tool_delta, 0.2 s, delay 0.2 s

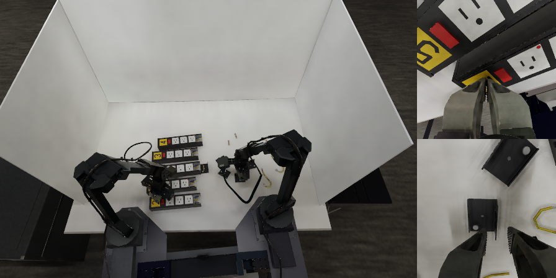R 132 1022 398, 1 100 -2, -5 2 100, 21. L -255 1013 260, -18 93 -31, 86 0 -51, 0. Camera 1071, -2 87 49, 100 2 0

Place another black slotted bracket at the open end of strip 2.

R501501528500500500501 L495500504500498500500
